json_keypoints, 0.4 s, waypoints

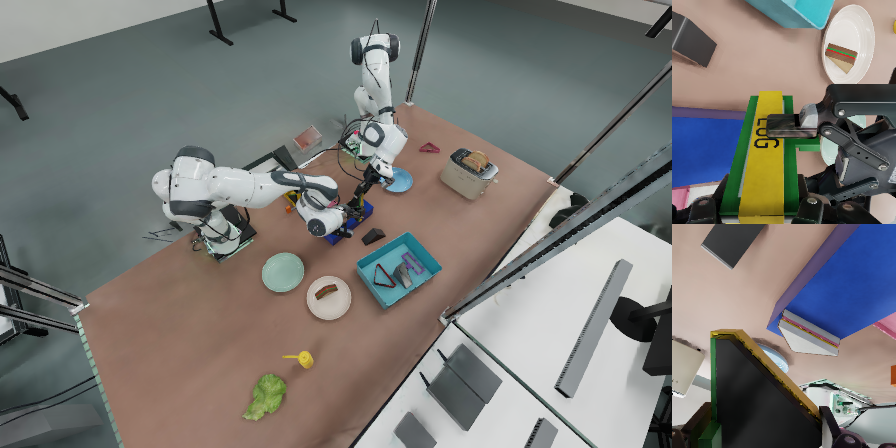R 388 -3 230, -22 80 -56, -88 -41 -25, 76. L 379 18 257, -6 -59 -81, 22 -80 56, 44. Camera 871 -572 1204, -40 38 -83, 68 73 0
{"right": {"points": [413.7, -98.4, 297.6, 429.9, 17.0, 241.8, 345.8, -22.4, 218.1]}, "left": {"points": [386.5, 88.3, 354.2, 385.9, -7.7, 275.4, 371.6, 43.5, 239.3]}}

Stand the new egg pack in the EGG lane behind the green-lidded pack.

{"right": {"points": [412.6, -98.5, 297.7, 410.6, 8.6, 236.9, 361.8, -14.5, 223.4]}, "left": {"points": [385.4, 88.9, 355.3, 380.4, 8.6, 265.4, 374.9, 28.1, 251.6]}}
